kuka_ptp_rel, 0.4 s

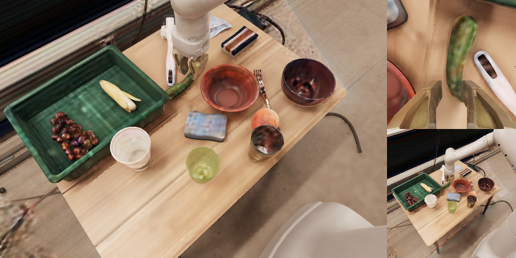R joints 3 55 37 71 -36 64 -236, 646 -47 47, 0 0 -100, 98 20 0, 45. Camera 297 271 618, 33 -31 -89, -69 -72 -1

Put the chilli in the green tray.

PTP_REL {A1 -0.01, A2 1.46, A3 -0.20, A4 -0.48, A5 -0.33, A6 -0.89, A7 -0.65}
GRIP(44.4)
